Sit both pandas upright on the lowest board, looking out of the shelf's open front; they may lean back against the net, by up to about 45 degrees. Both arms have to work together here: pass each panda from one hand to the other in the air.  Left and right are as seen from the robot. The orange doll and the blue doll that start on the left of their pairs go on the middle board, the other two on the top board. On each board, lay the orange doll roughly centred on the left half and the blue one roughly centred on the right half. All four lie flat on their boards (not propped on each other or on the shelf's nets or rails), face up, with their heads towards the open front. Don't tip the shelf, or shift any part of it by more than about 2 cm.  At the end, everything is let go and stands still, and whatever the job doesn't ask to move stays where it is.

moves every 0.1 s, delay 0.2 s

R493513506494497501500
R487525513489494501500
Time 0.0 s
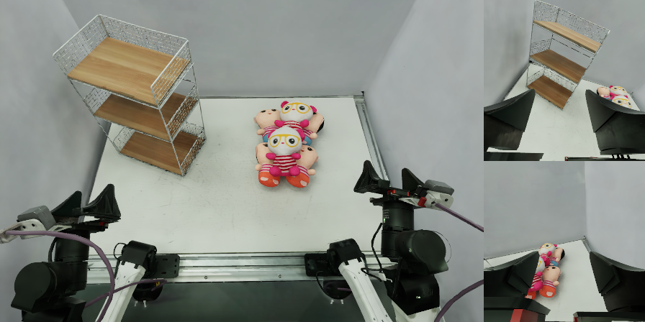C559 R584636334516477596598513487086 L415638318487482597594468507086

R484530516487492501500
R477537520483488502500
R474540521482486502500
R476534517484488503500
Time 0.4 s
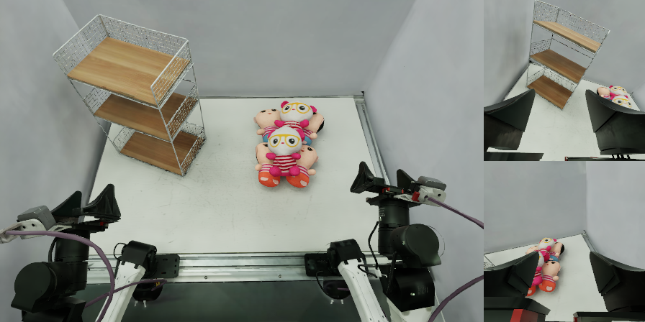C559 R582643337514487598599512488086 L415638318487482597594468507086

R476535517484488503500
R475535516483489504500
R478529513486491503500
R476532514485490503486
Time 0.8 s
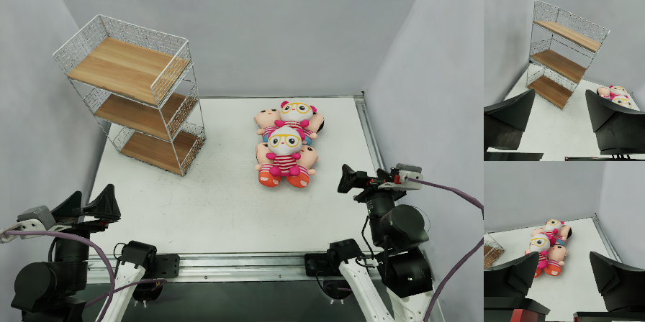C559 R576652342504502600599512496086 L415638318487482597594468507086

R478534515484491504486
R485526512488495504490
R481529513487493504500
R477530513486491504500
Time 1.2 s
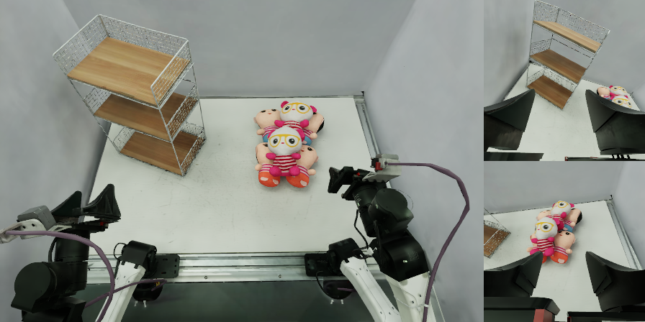C559 R570664347494521598599514503072 L415638318487482597594468507086

R479525510489492503500
R476528512487491503500
R475530512487491504500
R478523510489492504500
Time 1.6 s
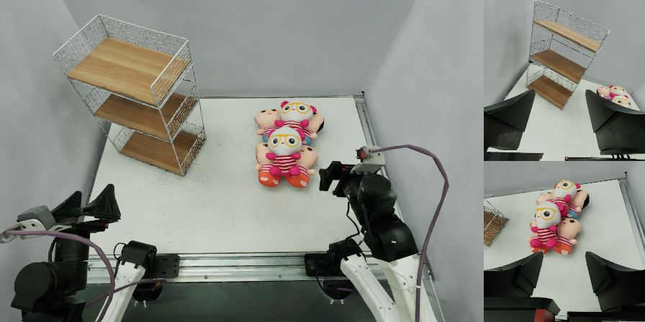C559 R564673351488535593599515507072 L415638318487482597594468507086

R476525513489492504500
R475522515491492505500
R476519515494492505500
R481518513496494504500
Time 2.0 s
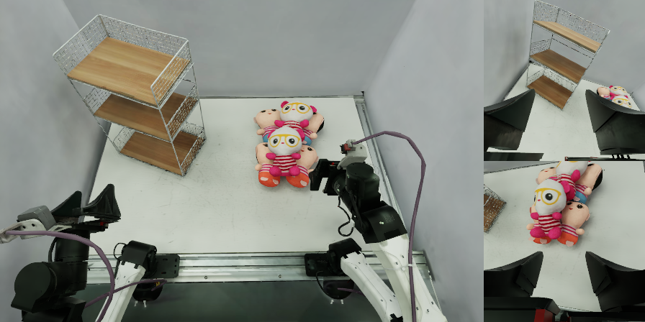C559 R560683353483548586598517510072 L415638318487482597594468507086

R486513510499496504500
R489510508501497503500
R491506508502498503500
R492504508502498503500
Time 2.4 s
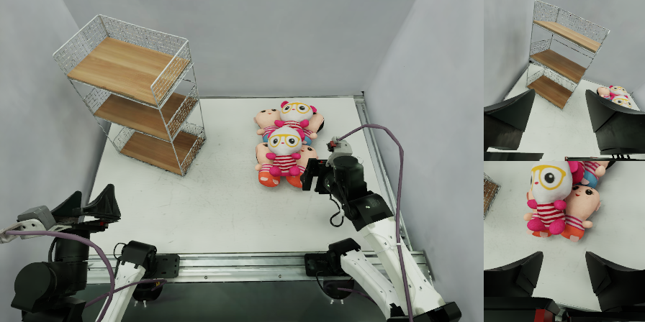C559 R556694356479559578597519512072 L415638318487482597594468507086

R493501508502498502500
R493501507503498502500
R494501506503499502500
R495502506502499502500
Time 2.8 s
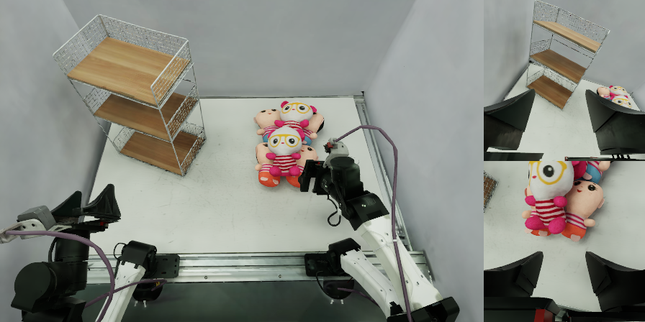C559 R555696357478560577597519512072 L415638318487482597594468507086

R495502506
R494497506503499502500
R495495506504499502500
R495493505504499502500
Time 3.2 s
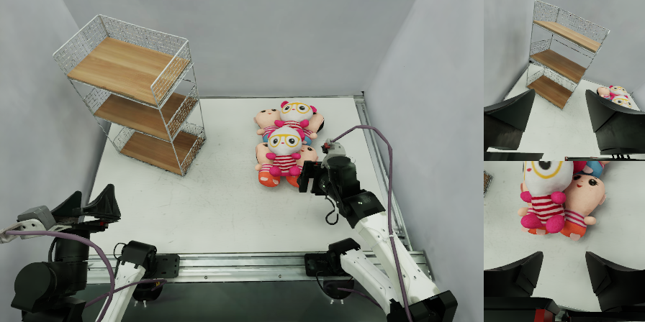C559 R555700357479563575597519512072 L415638318487482597594468507086

R495493505504499502500
R495493505504499502500
R495493505504499502500
R495493505504499502500
R495493504504499502500
R495493504504499502500
R496494504503499502500
R497495503503500502500
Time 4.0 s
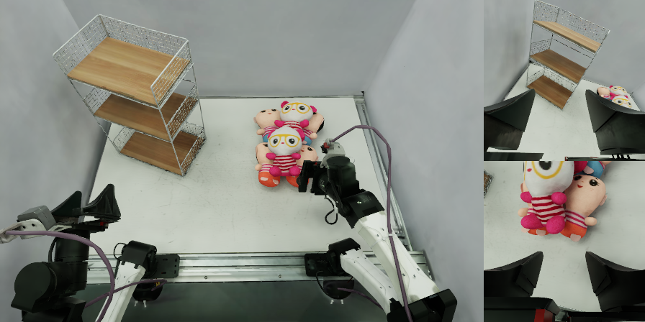C559 R554700357478562575597519512072 L415638318487482597594468507086

R498495503503500502500
R498495503503500502500
R498495503503500502500
R498495502
R498495502
R498495502
R498494502
R498494503
R498494502
R498495502
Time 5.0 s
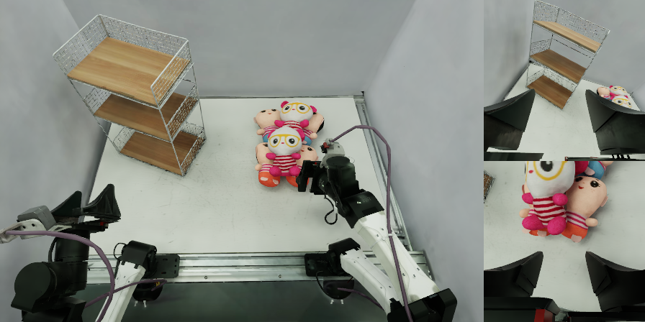C559 R554700358478561576597520512072 L415638318487482597594468507086

R498495502
R498495501
R499496501
R499496501
R499496501
R498495501
R498495501
R499495501
R499496501
R499497501
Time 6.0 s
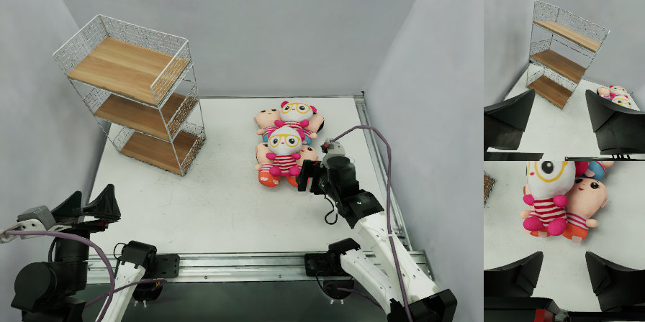C559 R554699358478560576597520512072 L415638318487482597594468507086

R499497501
R490500503497493504500
R482504506493487507500
R482505515492488508500
R486502524494491508500
R488496532499494506500
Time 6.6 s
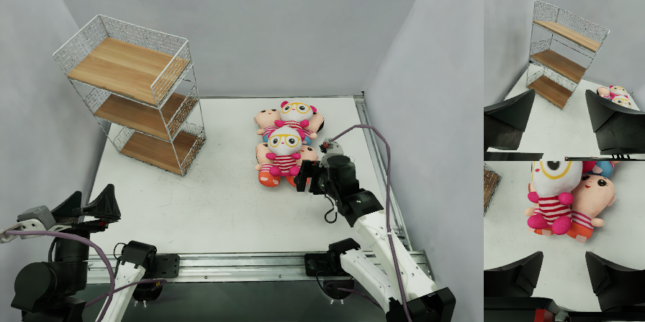C559 R551703358471565570595526516072 L415638318487482597594468507086

R488492537504496505500
R490486532507496503500
R490490529508497502500
R490492525508497502500
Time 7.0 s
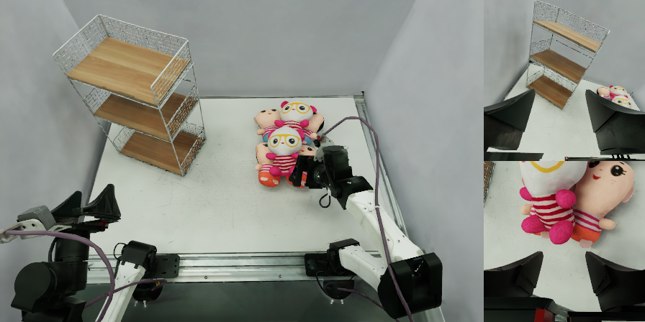C559 R549709365466570563594532515072 L415638318487482597594468507086

R490493524507498501500
R491498519504498501500
R492500513502498500500
R493500510
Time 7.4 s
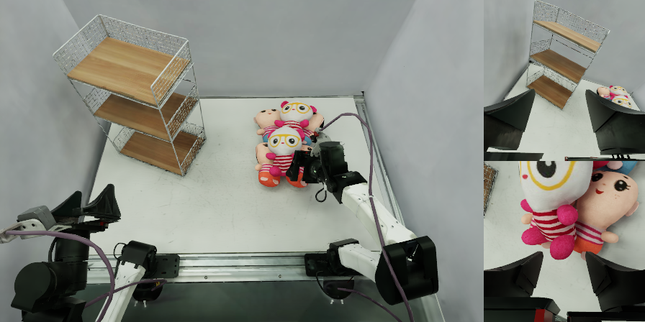C559 R547711369465568564593532517072 L415638318487482597594468507086

R494500508501498500500
R495501507
R496504505499498499500
R495504505
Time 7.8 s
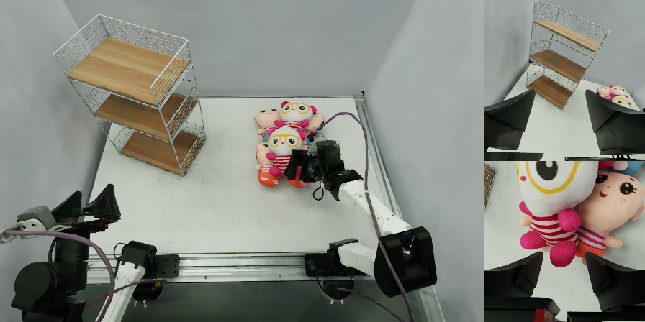C559 R546713371465569564593532517072 L415638318487482597594468507086

R495503504
R496499504
R497497504
R498497504
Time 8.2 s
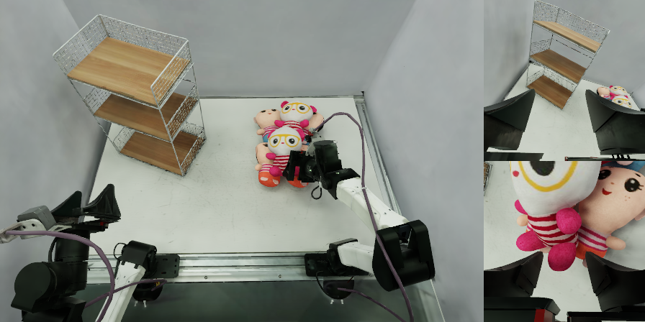C559 R545715371464570562593532518072 L415638318487482597594468507086

R498497503
R498497503
R499498503
R499498503
R498498503
R498498503
R499498503
R499498502
R498498502
R499498502
R499498502
R499498502
R499498502
R499498502
R499498502
R499498502
R499498502
R499498502
R499497502
R499497503
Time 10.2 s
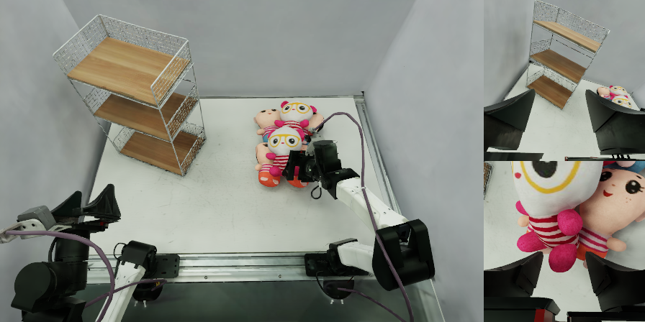C559 R545715371464570562593532518072 L415638318487482597594468507086

R499496503
R500497503
R500496503
R500496503
R500496503501500500460
R500496503501500500460
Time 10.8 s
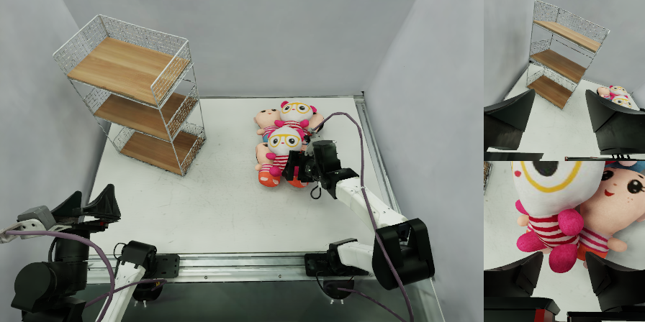C559 R545715371464570562593531518072 L415638318487482597594468507086

R500496503501500500460
R500496503501500500463
R500495503501500500466
R500495503501500500468
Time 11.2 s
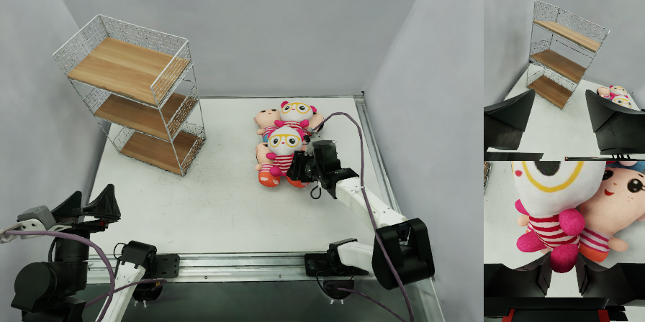C559 R545715371464570562593531519034 L415638318487482597594468507086

R500496502501501500468
R500496502501501500468
R501493500 L504504514498501500500
R501490499 L508507528495502501500
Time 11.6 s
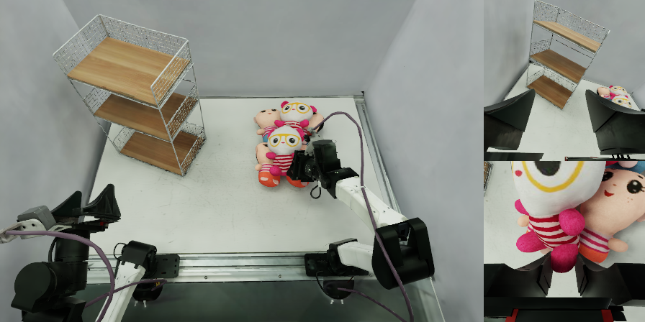C559 R545715372464570562593531519032 L415638318487482597594468507086

R502489498 L510508534494502501500
R503485496500500500490 L513508540493502501500
R504481495 L513508541494502501500
R504480494500501500490 L512506535496501500500
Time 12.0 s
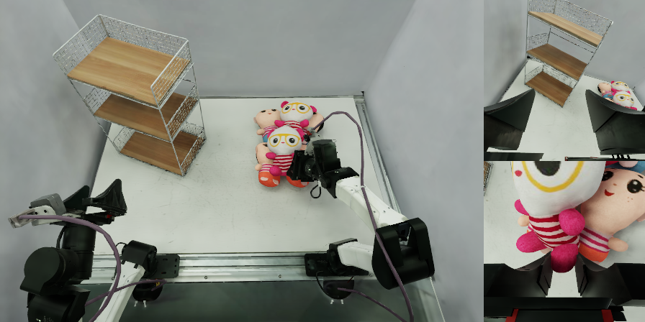C559 R545714371464571561593531519032 L418643326490490599595470506086

R505471495502502501490 L513509533495502500500
R507465495502504501490 L513512532494501500500
R509462496503505501490 L513514530494501500500
R493466498507504502490 L518520527493503500468
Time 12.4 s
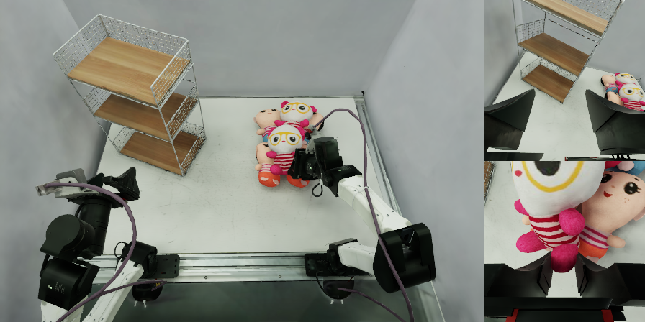C559 R545709370464571561593531519032 L421648337492500600596473508086

R479475498510503503490 L520522522492504500468
R468482498512503503490 L518523518492502500477
R460488500514502505490 L515525513491501501500
R462495503515505506490 L515529509490501502500
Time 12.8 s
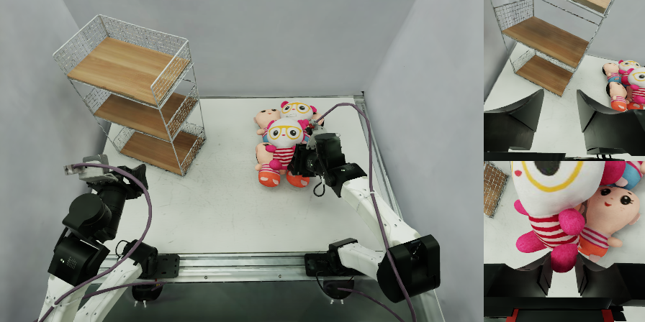C559 R541701370463566565593530522032 L428656343499510599597477503056

R465501503514506506490 L516530505490502502500
R465502503515507506490 L517533499490503502500
R464502504515507507490 L516536496489503503500
R465504505515507507490 L514535493489503503500
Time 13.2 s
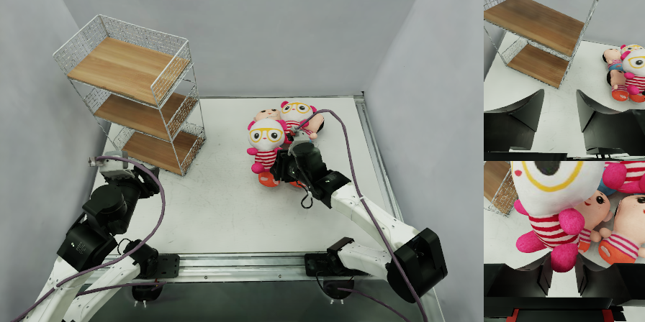C559 R525701367457556571590529532032 L435666346505522597598480499055

R466506503514507508490 L513535491489503503500
R466504501515507508490 L514535489489503503500
R467502500515507509490 L514535487490504503500
R466500498515507509490 L516534486490505503500
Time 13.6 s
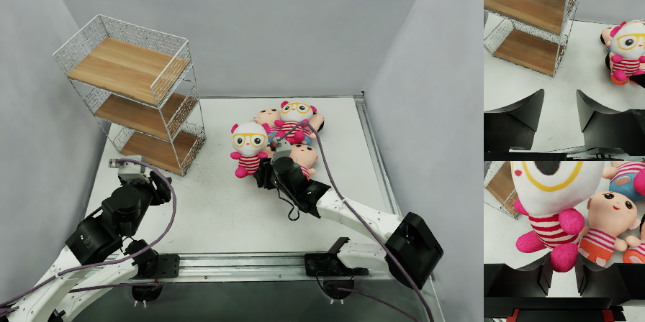C559 R511705364454547575589527537032 L442676343513532594598483492055

R467499497515508510490 L516534486491504502500
R469498496515508510490 L515532486492504502500
R470498494515508510490 L520530487493505502500
R472498493514508510490 L523527488494507501500
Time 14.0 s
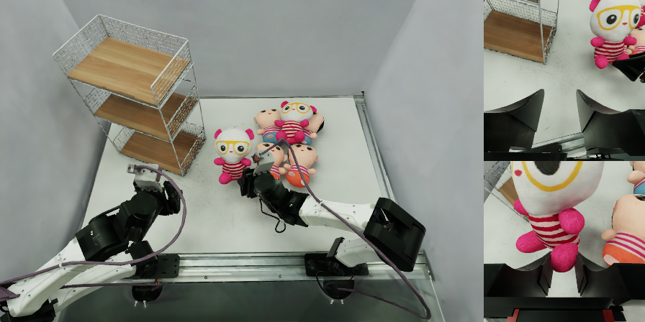C559 R497708360451536579587525542032 L449686338522542588597484483055

R475498493513507510490 L524524491495507500500
R485495498510507509490 L517516495497504500500
R490493500509507507490 L511512501499501499500
R493492501507506506490 L507509504499500499500
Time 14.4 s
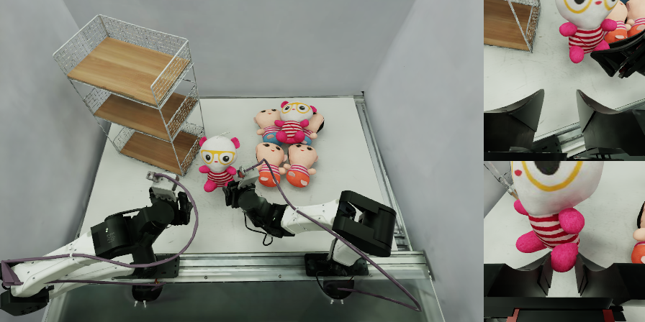C559 R487712355449527582586525545032 L456694334529548582596487474055

R492494499506505505490 L504511506499499500500
R491496497505503503490 L504510506
R492494499505504503490 L503508506500500501500
R493492501504504504490 L503506505500500502500
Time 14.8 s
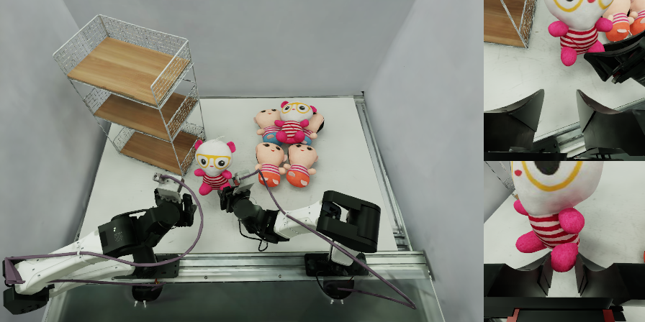C559 R483714353450522584586524545032 L457698334529551581596487474055

R494492501504504504490 L502505505
R495493501503503504490 L502505505
R495494501503503503490 L501506505501500502500
R496494501503503503490 L501504505
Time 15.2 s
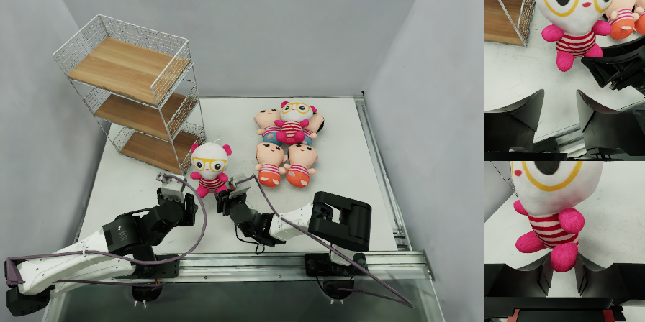C559 R480715352449520584585523546032 L458701335528552581596488474055

R497493502503503503490 L501502504
R500492503502504503490 L501500504
R501492504502504503490 L501500503
R502491505502504503490 L501499503
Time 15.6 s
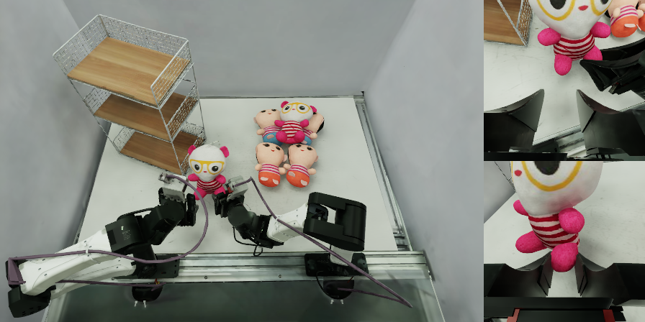C559 R479715351448519584585523547032 L458702336528553580596490474055

R502492504502504503490 L500500503
R502493504501503502490 L500500503
R502493504501503502490 L500500503
R502494504501503502490 L500500503
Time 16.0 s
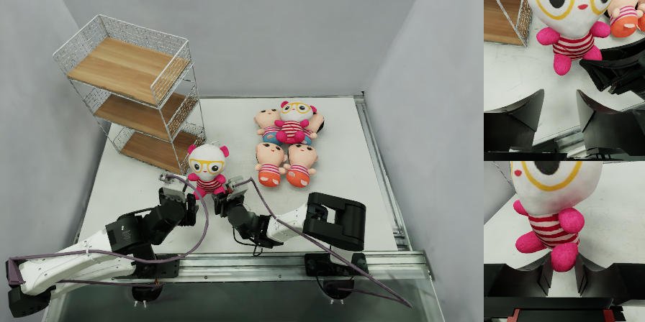C559 R479715351449518584585523547031 L458702336528553580596489474055

R502493503501503502490 L500500503
R502493504501503502490 L500500502
R502494503501503502490
R502494503501503502490
R502494504501503502490
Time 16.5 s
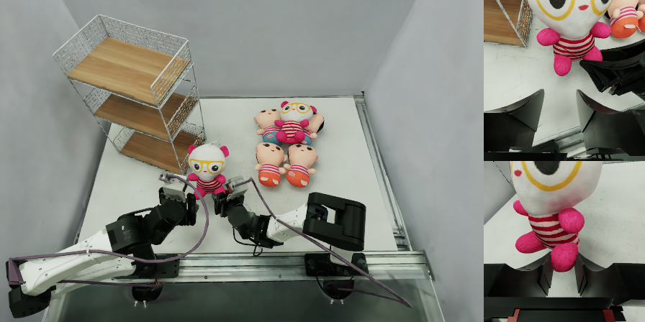C559 R479715351449518584585523547031 L458702336528552581596490474055

R502493504501503502490
R502494504501503502490
R502494503501503502490
R502493504501503502490
R502494504501503502490
R502494504501503502490
R502493503501503502490
R502493504501503502490
R502493503501503502490
R502494503501503502490
R502494504501503502490
R502494504501503502490
R502494503501503502490 L507508508499494500500
R502493504501503502490 L515516514498490500500
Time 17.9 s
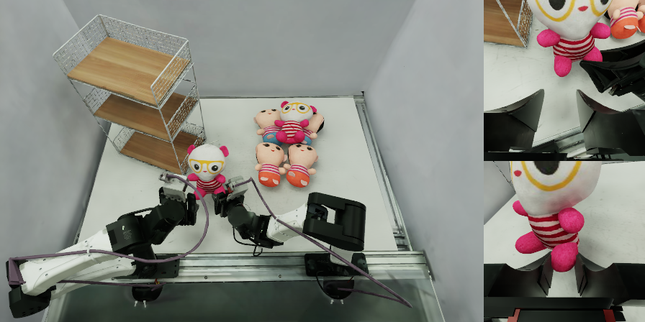C559 R479715351449518584585523547031 L458702336527552581596490474055

R502494504501503502490 L515516513498490500500
R502494504501503502490 L513514516499492498500
R502493504501503502490 L510506518502495494500
R502494503501503502490 L509502521503496492500
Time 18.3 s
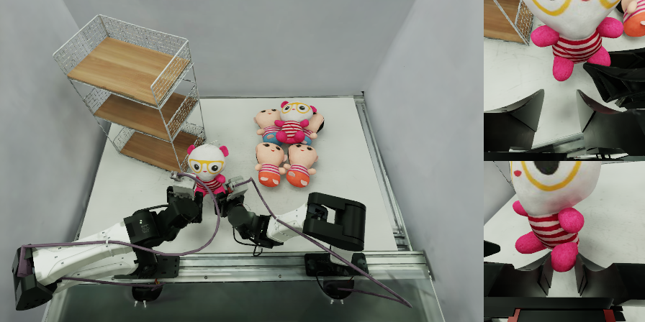C559 R479715351449518584585523547031 L461710339518557580598497481055

R502494503501503502490 L507502516502497494500
R502494504501503502490 L509502513501500496500
R502493504501503502490 L510501510500502496500
R502494504501503502490 L508502510500502496500
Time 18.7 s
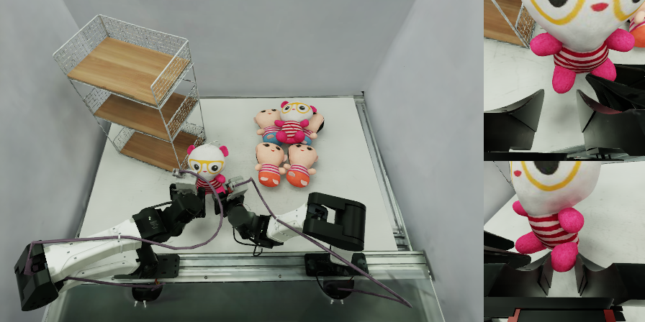C559 R479715351449518584585523547031 L461711344515554583599494486055

R502494503501503502490 L507504509499502497500
R502494503501503502490 L507504507499503497500
R502494504501503502490 L508503507499503497500
R502494504501503502490 L507503507499503497500
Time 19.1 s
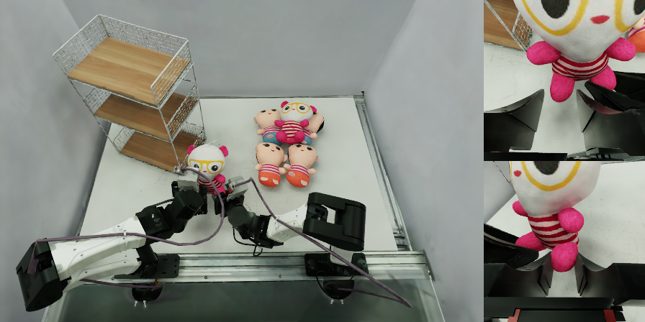C559 R479715351449518584585523547031 L462712347515554583599493486055

R502494503501503502490 L507502505499503497500
R502494503501503502490 L506501503499502497500
R502494504501503502490 L505500501499502498500
R502493504501503502490 L505499500499502498500
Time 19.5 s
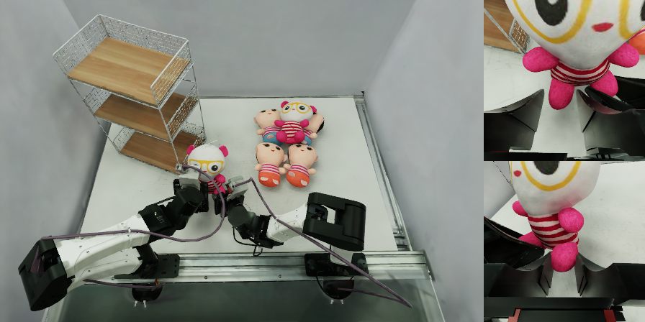C559 R479715351449518584585523547031 L463714350516554583599492486055

R502494504501503502490 L504499499
R502494503501503502490 L504499499499502498460
R502494503501503502490 L504498499499502498460
R502494503501503502490 L504499499499502498460
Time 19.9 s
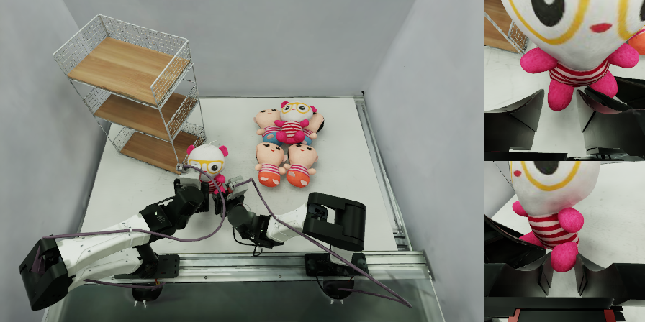C559 R479715351449518584585523547031 L463714350516554583599493486044

R502494503501503502490 L502499499499501498472
R502494503501503502490 L502499499499501498472
R502494503501503502490 L502499499499501498472
R502494503501503502490 L502499499
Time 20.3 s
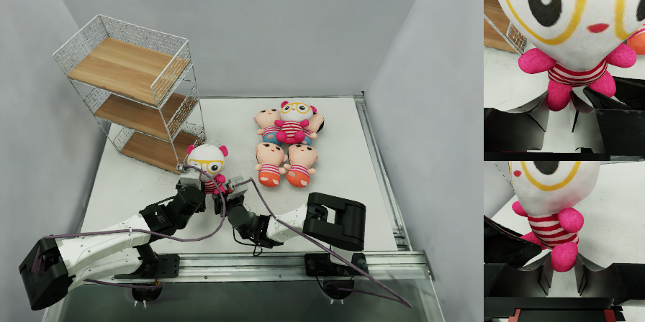C559 R479715351449518584585523547031 L464714350517554583599492485030

R501494503501503502490
R501495503501502502490
R501495503
R501495503
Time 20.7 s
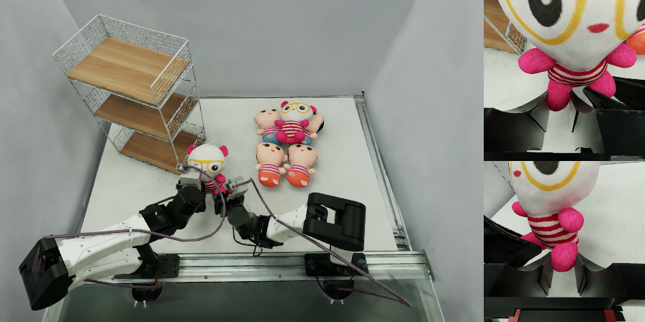C559 R479715351450518585586523546031 L464714350518554583598491485030

R500495503
R500495503
R500495503
R500495503
